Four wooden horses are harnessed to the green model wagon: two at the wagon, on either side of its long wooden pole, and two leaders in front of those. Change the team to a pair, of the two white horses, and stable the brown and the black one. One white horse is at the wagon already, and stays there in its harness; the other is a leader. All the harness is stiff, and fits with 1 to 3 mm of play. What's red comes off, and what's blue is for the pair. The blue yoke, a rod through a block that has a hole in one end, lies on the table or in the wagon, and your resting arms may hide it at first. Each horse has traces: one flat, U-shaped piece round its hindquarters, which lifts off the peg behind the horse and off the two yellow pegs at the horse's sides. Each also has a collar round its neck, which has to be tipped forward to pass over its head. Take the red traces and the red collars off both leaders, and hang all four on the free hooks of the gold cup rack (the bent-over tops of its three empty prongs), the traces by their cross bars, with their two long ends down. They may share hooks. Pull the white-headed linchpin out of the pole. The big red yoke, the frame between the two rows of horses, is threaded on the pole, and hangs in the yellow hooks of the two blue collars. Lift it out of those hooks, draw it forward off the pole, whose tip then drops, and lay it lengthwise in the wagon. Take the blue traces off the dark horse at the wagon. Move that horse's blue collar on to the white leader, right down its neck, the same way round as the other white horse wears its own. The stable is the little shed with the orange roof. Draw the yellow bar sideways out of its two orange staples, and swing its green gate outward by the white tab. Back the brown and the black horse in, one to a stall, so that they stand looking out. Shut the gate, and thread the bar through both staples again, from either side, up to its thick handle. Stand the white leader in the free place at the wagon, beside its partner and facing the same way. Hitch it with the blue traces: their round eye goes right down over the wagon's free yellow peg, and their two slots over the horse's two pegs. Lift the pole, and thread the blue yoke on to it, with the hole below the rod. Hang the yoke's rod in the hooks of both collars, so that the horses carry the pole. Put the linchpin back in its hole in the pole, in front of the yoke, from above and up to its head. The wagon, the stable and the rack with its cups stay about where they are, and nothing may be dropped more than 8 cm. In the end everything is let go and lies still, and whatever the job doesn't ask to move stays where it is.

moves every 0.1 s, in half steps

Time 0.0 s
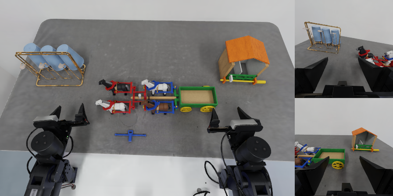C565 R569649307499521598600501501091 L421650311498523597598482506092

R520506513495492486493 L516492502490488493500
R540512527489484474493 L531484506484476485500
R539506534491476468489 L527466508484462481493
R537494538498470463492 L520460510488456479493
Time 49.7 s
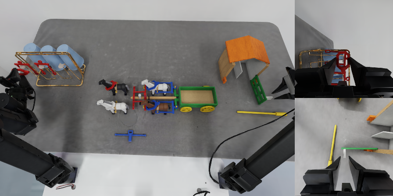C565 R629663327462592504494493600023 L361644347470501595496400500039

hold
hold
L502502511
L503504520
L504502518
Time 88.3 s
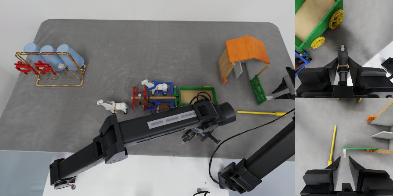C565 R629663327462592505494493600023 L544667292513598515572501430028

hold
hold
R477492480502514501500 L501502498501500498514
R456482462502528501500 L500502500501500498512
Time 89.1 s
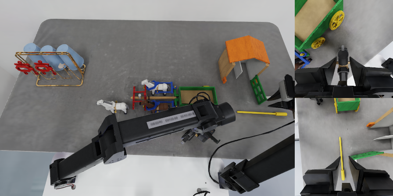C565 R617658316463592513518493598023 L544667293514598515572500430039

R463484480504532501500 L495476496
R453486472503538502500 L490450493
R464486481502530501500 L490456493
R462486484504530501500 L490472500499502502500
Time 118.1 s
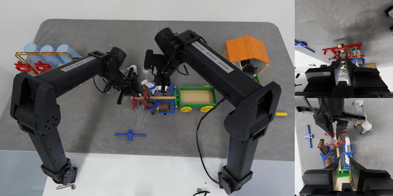C565 R505650336469595506513498599025 L487664328558580483525503597012

L500478500
L500476500
L500474500
L500480500
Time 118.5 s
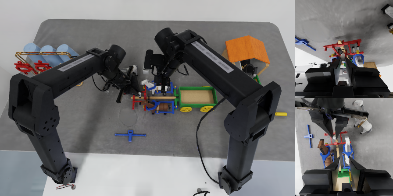C565 R505650336469595506513498599025 L487661328558580483525502597012

L500488500
L500492500
L500492500
L500492500
L502494501
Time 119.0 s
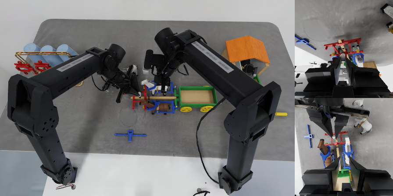C565 R505650336469595506513498599025 L487660328558580483525502597012

L502496501
hold
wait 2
L500494500
L500488500
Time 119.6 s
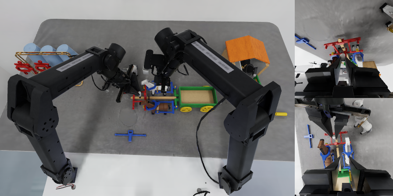C565 R505650336469595506513498599025 L487659328558580483525502597012

L497488498
L494492495500500503490
L472494477504500515490
L451494458507498528490
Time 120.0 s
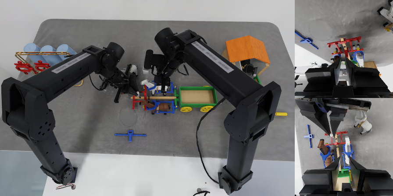C565 R505650336469595506513498599025 L484656326554583485525501597012

L456496459505500526490
L452502461506500532490
L442508457508498539490
L436508452510498543490
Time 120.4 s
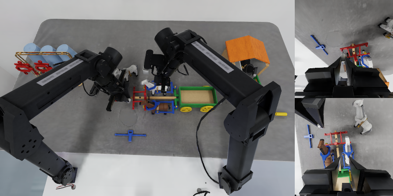C565 R505650336469595506513498599025 L475655317536593490525501597012

L437510457510498543490
L437514460510498543490
L438516463512498544490
L441516465511498546490
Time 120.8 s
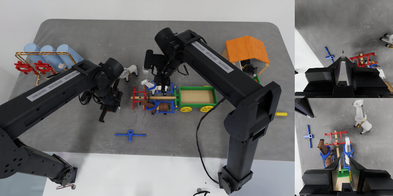C565 R505650336469595506513498599025 L465657309510599497525500597012

L441516468511498546490
L442518471512496544490
L442518474512496544490
L445520476512496544490
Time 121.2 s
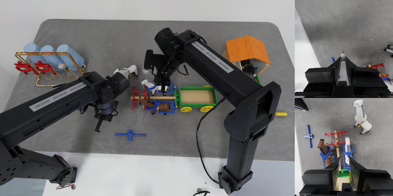C565 R505650336469595506513498599025 L455660303483598504525500597012

L447520478512498544490
L447522480512498544490
L448524483514498545490
L451526486514498545490
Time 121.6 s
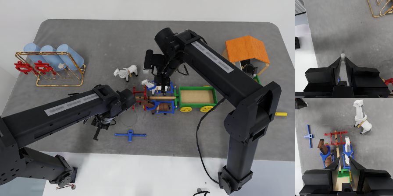C565 R505650336469595506513498599025 L447664300457590511525500597012

L454526488514498545490
L459526492512496544490
L464524495511498538490
L470518497510498530490
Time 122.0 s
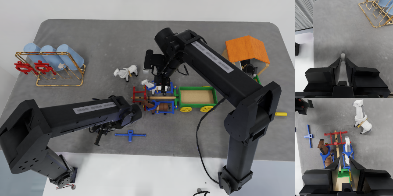C565 R505650336469595506513498599025 L441670298437576516524499597012

L476514499508500523490
L482512501504500521490
L484512501504500518490
L484510501502500517490
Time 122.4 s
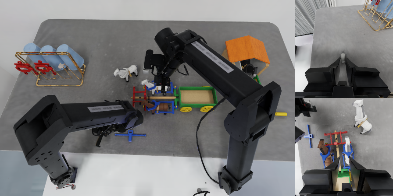C565 R505650336469595506513498599025 L439673298429568518523498597012

L484508501502500517490
L486510499502500517490
L488506499503502512490
L491500498501502508490
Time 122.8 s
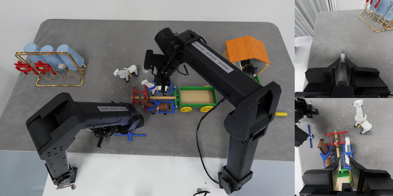C565 R505650336469595506513498599025 L438675299425563520523497597012

L491496498501500506490
L491496498
L491496498
L491496498498502506490
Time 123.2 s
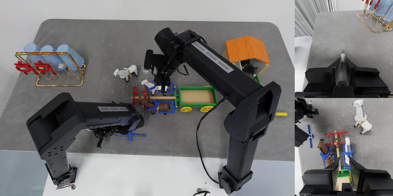C565 R505650336469595506513498599025 L438675299424562520523497597012

L492498497
L494498498
hold
hold
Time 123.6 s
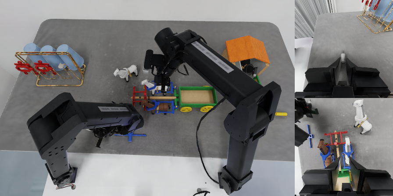C565 R505650336469595506513498599025 L437675298423561520524498597012

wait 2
L500506500
L500512500
L502516501
L503514502
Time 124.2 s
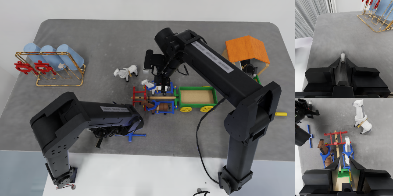C565 R505650336469595506513498599025 L437676298423560520524499597012

L503512502
L502512501
L502508501
L503504502
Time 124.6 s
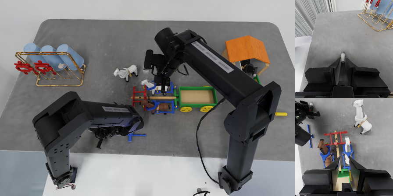C565 R505650336469595506513498599025 L437678298423560520524499597012

hold
hold
hold
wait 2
R484512485500492500500 L502502501500500497514
